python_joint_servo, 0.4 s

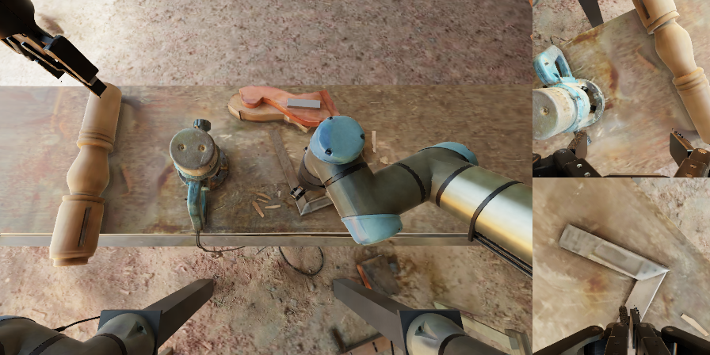R joints 114 -76 116 -132 -90 -20, 407 -76 61, 0 1 -100, -70 72 0, 5. L joints 71 -87 84 -87 -90 7, 529 363 348, -1 0 -100, 42 91 0, 84. Camera 258 32 669, 28 0 -96, 0 -100 0
right.servo_j([1.983, -1.318, 2.030, -2.296, -1.575, -0.348])
right.gripper.move(0.005)
left.servo_j([1.244, -1.515, 1.457, -1.516, -1.579, 0.122])
left.gripper.move(0.084)

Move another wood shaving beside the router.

right.servo_j([2.134, -1.154, 1.866, -2.295, -1.577, -0.197])
right.gripper.move(0.000)
